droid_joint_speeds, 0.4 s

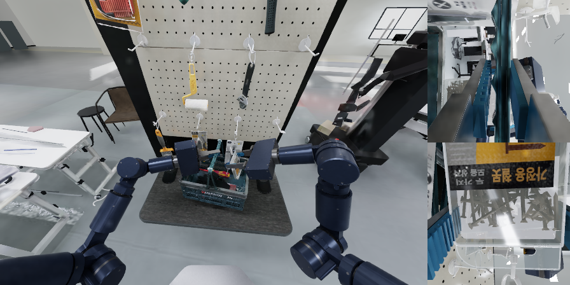R joints 138 -108 70 105 34 -99 -12, 520 -80 322, 38 76 -53, -90 45 0, 61. L joints -107 -105 115 -99 -61 56 -35, 559 -16 321, 26 -96 2, -4 1 100, 12. Torso joints 546. Base. Head 0 40. Camera 147 -1 727, 77 0 -64, 0 -100 1

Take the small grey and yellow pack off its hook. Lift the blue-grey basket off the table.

[-0.01, 0.01, -0.02, -0.11, 0.04, 0.02, -0.10, 0.78, 0.00, 0.00, 0.00, 0.00, 0.00, 0.00, 0.00, 1.00, 0.000, 0.000, 0.000, 0.000, 0.00, 0.00]
